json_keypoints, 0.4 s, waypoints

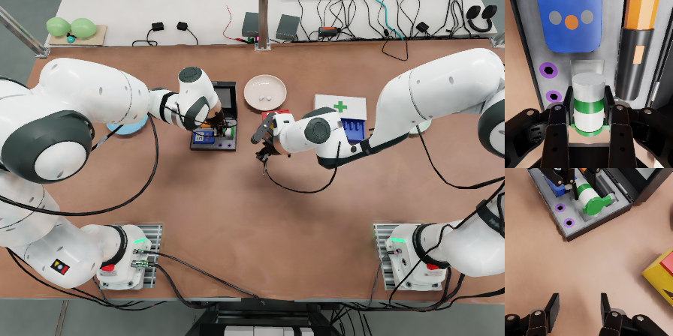R 357 14 96, 25 40 -88, 84 -54 0, 50. L 460 179 58, 0 -12 -99, 100 -5 1, 34. Camera -11 32 940, 33 2 -95, -1 -100 -3
{"right": {"points": [326.7, -33.9, 201.6, 327.6, 32.9, 96.1, 386.2, -4.6, 95.8]}, "left": {"points": [459.9, 194.3, 176.7, 486.9, 178.0, 57.9, 433.4, 180.8, 57.4]}}

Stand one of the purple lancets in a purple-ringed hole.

{"right": {"points": [326.5, -32.9, 201.8, 327.4, 34.1, 96.3, 386.4, -3.6, 96.1]}, "left": {"points": [459.6, 194.5, 176.2, 469.2, 180.1, 57.0, 449.1, 181.1, 57.0]}}
